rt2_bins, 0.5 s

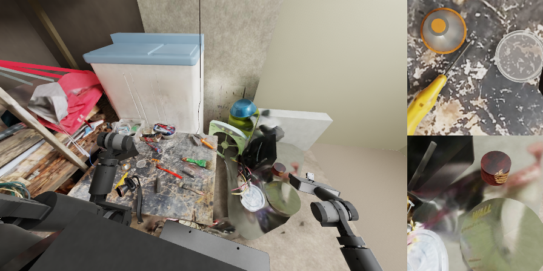R 628 -392 73, 75 1 -66, -3 -100 -4, 86. L 458 564 108, 26 30 -92, 73 -68 -1, 72. Base. Head 16 44. Camera 147 21 745, 69 19 -70, 27 -96 0

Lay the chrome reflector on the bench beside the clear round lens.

0 128 128 128 128 128 128 0 142 82 173 114 137 83 41 128 128 128 128 128
